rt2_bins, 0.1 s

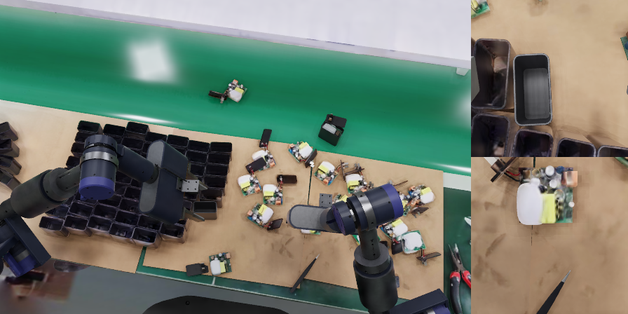R 375 -176 110, 28 1 -96, 4 -100 0, 83. L 374 98 131, 3 -53 -85, -100 -7 1, 70. Camera 7 -38 1205, 42 6 -91, 15 -99 0

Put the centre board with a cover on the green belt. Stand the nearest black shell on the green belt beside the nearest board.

0 128 128 128 128 128 128 26 131 128 128 128 129 129 58
